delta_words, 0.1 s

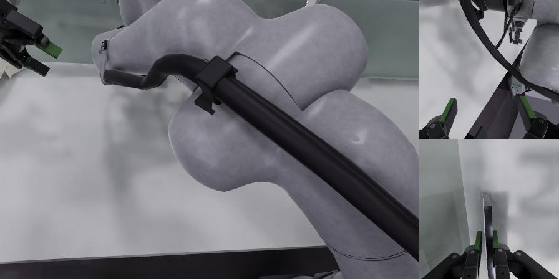R -93 680 656, -2 96 29, 7 29 -95, 19. L -262 509 476, 81 57 -15, 54 -82 -19, 90. Camera 742, 12 84 53, 99 -14 0

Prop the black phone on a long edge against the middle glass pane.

R left 1 up 2 away 1 tipaway 0 open 7 L right 0 open 1
